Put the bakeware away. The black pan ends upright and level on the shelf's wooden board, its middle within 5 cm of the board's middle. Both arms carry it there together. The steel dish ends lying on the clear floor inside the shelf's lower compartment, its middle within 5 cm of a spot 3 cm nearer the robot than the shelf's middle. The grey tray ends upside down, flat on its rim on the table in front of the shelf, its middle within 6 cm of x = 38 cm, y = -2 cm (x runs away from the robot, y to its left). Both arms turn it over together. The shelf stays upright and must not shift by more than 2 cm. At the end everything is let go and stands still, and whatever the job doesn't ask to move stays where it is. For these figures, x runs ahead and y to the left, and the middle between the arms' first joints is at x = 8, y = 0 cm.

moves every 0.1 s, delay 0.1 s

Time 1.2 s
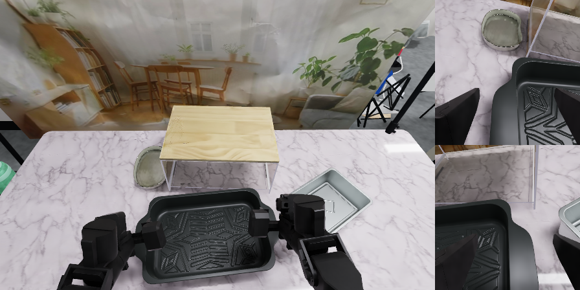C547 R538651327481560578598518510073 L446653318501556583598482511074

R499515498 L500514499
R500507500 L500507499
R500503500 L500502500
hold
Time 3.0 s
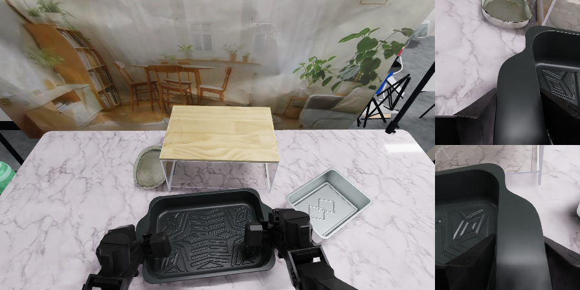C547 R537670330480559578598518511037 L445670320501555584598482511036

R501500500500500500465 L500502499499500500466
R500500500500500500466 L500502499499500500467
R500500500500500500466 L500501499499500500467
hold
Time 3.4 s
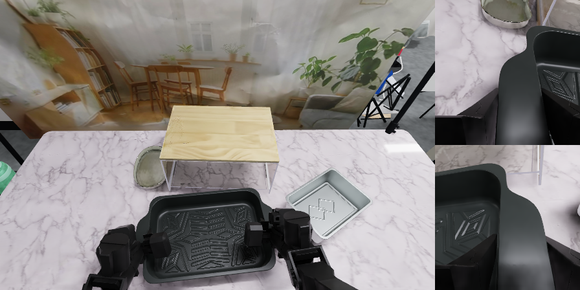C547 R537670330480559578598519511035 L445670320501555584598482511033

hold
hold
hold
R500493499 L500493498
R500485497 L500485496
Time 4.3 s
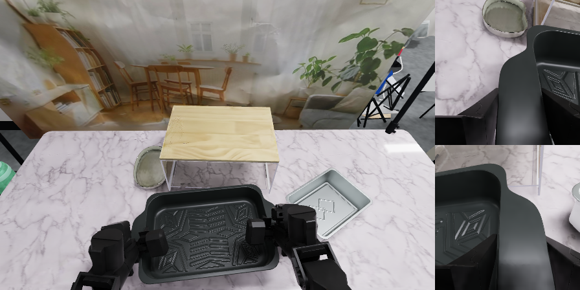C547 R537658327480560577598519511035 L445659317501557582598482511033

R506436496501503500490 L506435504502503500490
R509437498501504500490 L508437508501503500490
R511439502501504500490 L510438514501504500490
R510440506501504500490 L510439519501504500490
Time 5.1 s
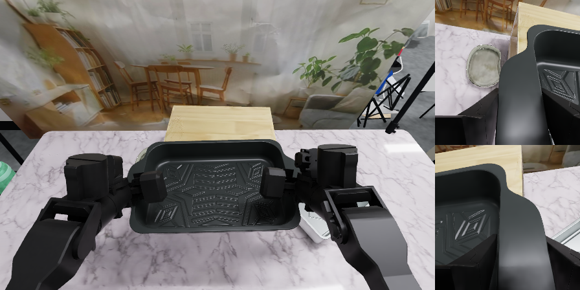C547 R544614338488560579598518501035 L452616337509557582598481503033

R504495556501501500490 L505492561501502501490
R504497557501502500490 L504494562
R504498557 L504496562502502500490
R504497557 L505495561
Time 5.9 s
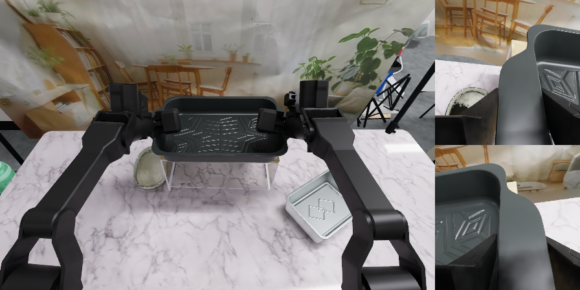C547 R546615384491560579598519498035 L454617386512557581598482499033

R503505536 L503504539
R503512526 L503509528
R502514513 L501511515
R500511506 L500509506
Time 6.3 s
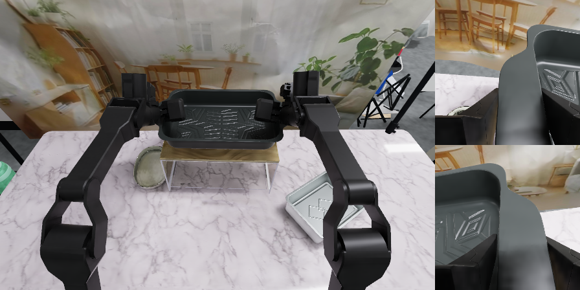C547 R547620395491561579598519496035 L455622398513557581598482498033

R499505501 L500503502
L500498501
R500498500 L500495500
R500497500 L500495500
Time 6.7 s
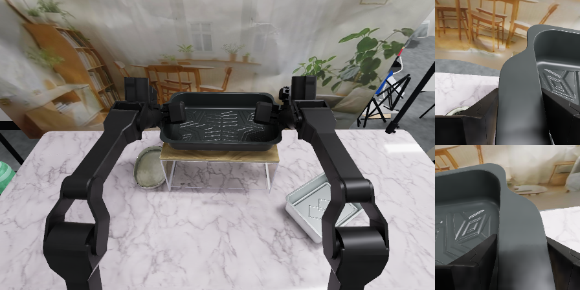C547 R547622395491560579598519496035 L455624398512557581598482498033

R501497500 L500496500
R500498500 L500495501
L499497500
L500497500
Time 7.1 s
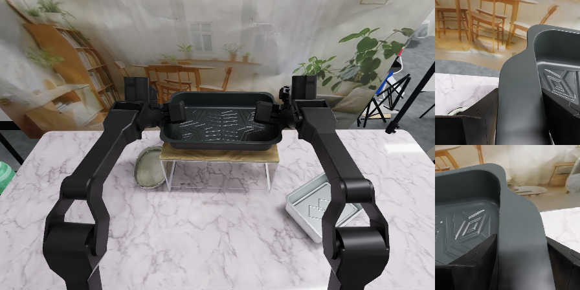C547 R547621395491560580598519497035 L455623398512557581598482498033

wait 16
R500501500 L500501500
R500504500 L500504500
R500505500 L500506500
R499504500 L501506500
R500503500 L500502500
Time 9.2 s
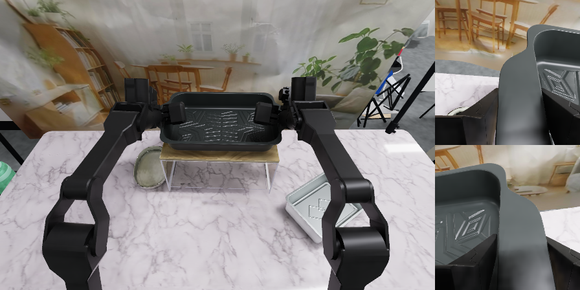C547 R547623395491560580598519497035 L455625398512557582598482498033

R500503500 L500502500
R500503500 L500504500
R500505500 L500506500
R500506499 L500506500
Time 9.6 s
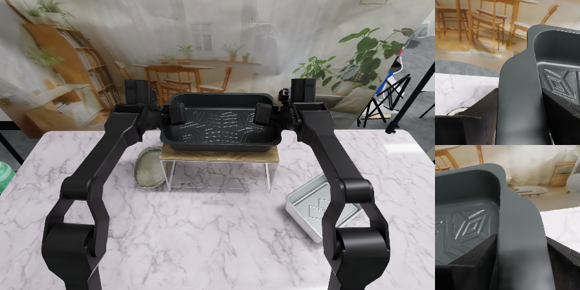C547 R547623395491559580598519497035 L455625398512556582598482498033

R500505500 L500505500
R499505500 L500506500
R499507500 L499509500
R500500500 L500500500500500500490
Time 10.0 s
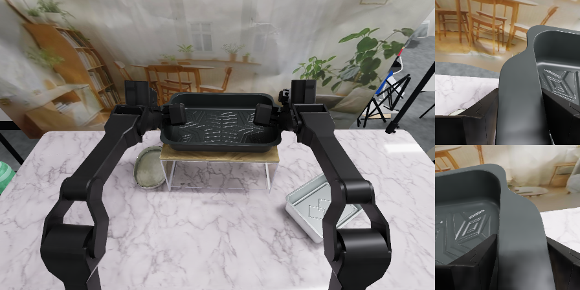C547 R547623395491558581598519497035 L455625398512555583598482497033

R500500500500500500490
R500502500
R500503500
R500503500 L500502500
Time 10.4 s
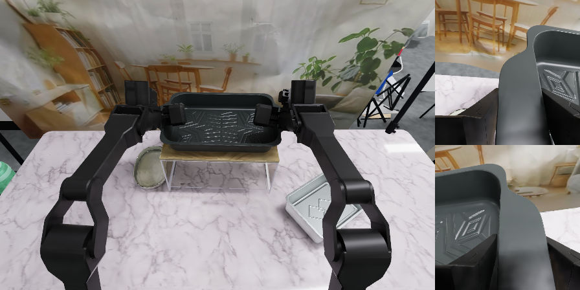C547 R547624395491559581598519497035 L455625398512555583598483497033

hold
R500501500500500500528 L500501500500500500528
R500501500500500500528 L500501500500500500528
R500502500499500500526 L499501500500500500526
R499500500500500501506 L500501500500500500506
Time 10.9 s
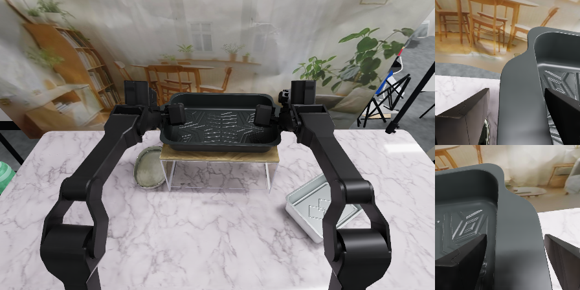C547 R548624395492559580598517497064 L454625398511555583598483498062

hold
hold
hold
hold
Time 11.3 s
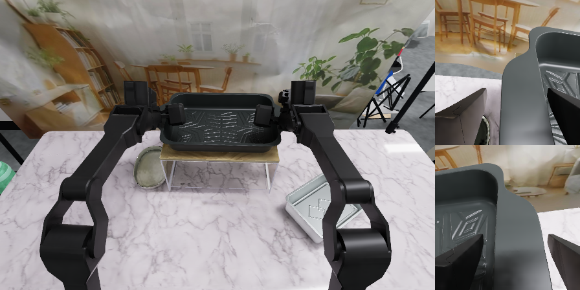C547 R548624395492559581598518497062 L454625398511555583599483498060

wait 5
R500492494 L499492494
R500483488 L498482488
R504472478498500499500 L490472477
R507467470497501499500 L482467471500498501500
R516474460493503498500 L468473465500496501500
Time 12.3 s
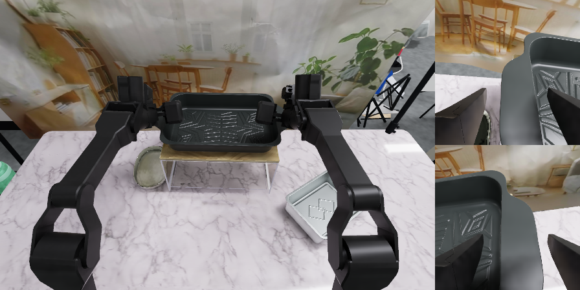C547 R549614387493561579598518496062 L451615391511555583598483498060

R524484454490504497500 L460481463500496501500
R529498450488504496500 L452496465501494502500
R530507450488504496500 L451507468501493502500
R527516450489504496509 L457528484501491502493
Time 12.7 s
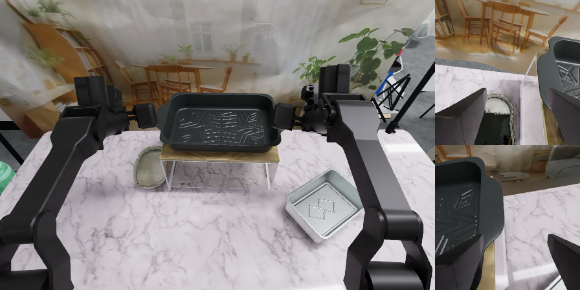C547 R559611368499572570599512489062 L434612377503554584599485506060

R524520450489504497509 L464542498501490503493
R521523450490504497511 L478553511501491502492
R519526450491503497500 L484555516502492502500
R515527453491503497509 L490558515501494501494
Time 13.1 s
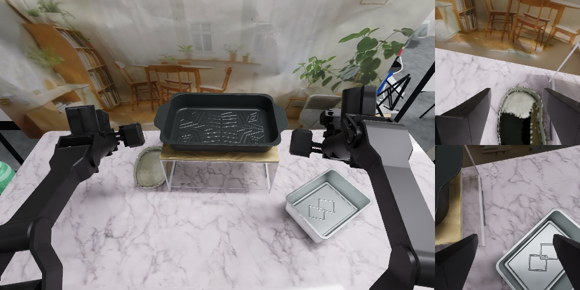C547 R568619348506581559598506482075 L423631378491553584598488518044

R512525456492502498506 L492559511501495501500
R509521464493502499507 L495556506501496501500
R507519470494502499500 L497554503
R503513479496501499500 L499543501
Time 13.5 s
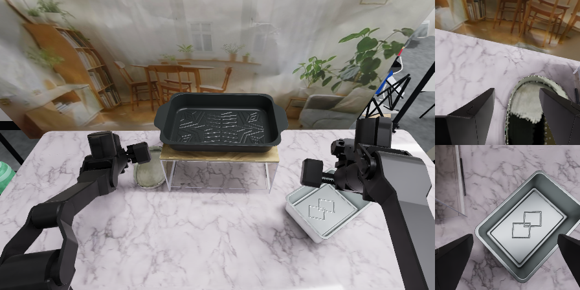C547 R572627333509586551598502479084 L421654380486552584597489523044

R503510485 L499536498
R502504492 L500526498
R501502497 L500518498
L499508499
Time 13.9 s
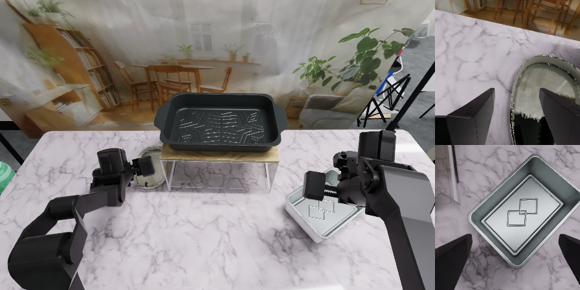C547 R573629329510587549598501478084 L421666379486552584597489523044

L500502500
hold
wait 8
L499507500
L499514501
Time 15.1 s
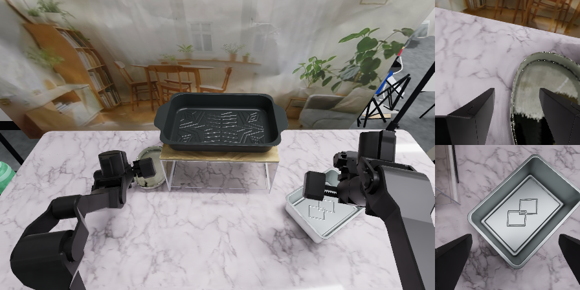C547 R573629329510587549598501478084 L421667379486552584597489523044

L499521500
L500523501
L500521501
L499517501
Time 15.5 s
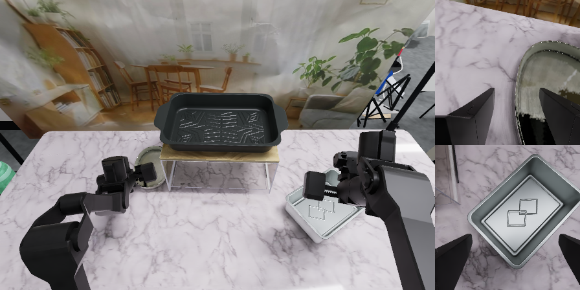C547 R573629329510587549598501478084 L421674379486552584597489523044

L500511501
L500508500500499500500
L501504499500499500460
L500501499500500500460
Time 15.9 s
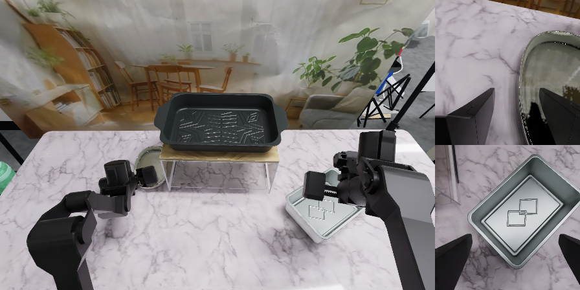C547 R573629329510587549598501478084 L421678379485552584597489524030

L500501500500500500470
L500501500500500500492
hold
L501502499
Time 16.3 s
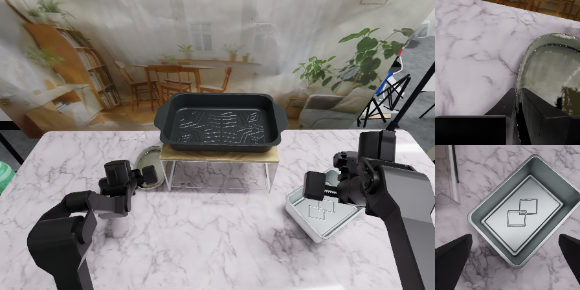C547 R573629329510587549598501478084 L421678380485551585597489523004

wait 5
L499494500
L500486500
L499474498
L499462497
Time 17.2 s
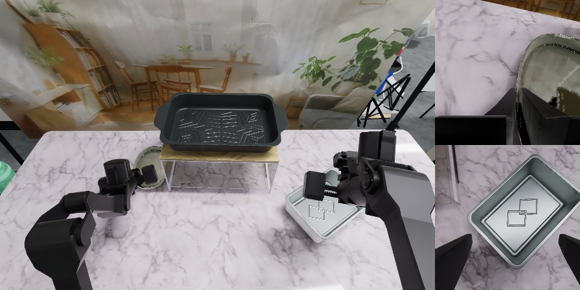C547 R573629329510587549598501478084 L421674379485552584597489524003

L491458485
L485457473500501500500
L482465461
L482474455
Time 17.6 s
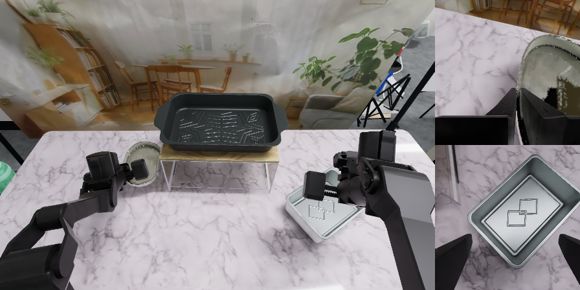C547 R573629329510587549598501478084 L416659369485553583597489524003

L484481450500500500497
L487483449
L491488447500500501497
L494492446
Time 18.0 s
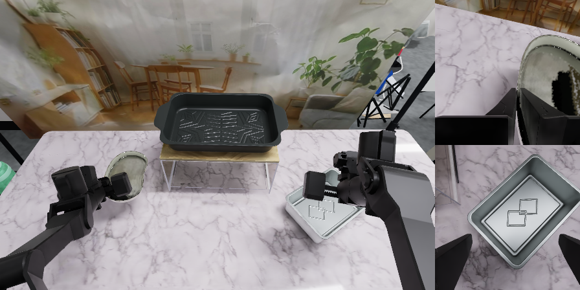C547 R573629329510587549598501478084 L410652349485554583596489524003

L499498445500501500497
L505501446
L520510454499504500497
L532515463499506500497
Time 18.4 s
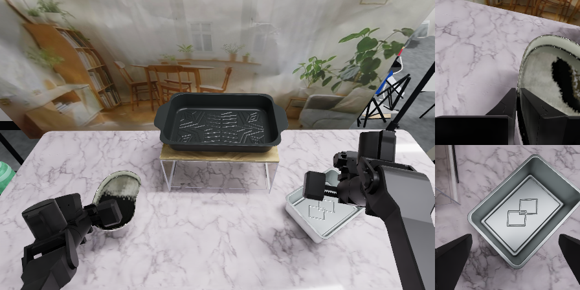C547 R573629329510587549598501478084 L413653327487554583597489523003

L544514485499508499497
L552510504499510499497
L555503516500510500497
L554500519500509500497
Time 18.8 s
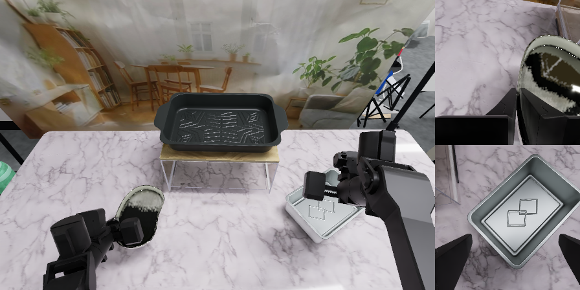C547 R573629329510587549598501478084 L433658325498557582599490510003

L555497518501508499497
L555496516502508499497
L556497511502507499497
L557497507502507499497
